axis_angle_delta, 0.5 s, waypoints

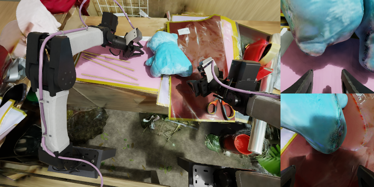R 374 -194 76, 60 46 -66, 61 -79 0, 73. L 523 66 66, 19 -82 -54, -97 -23 2, 35. Camera 87 -12 585, 36 10 -93, 12 -99 -6

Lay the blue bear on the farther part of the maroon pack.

right position: 1.3 1.1 -1.1; rotation: 0.05 -0.20 0.98 0.2; gripper: 7.2
left position: 0.3 -2.5 -1.3; rotation: 0.25 0.93 -0.27 0.2; gripper: 3.5
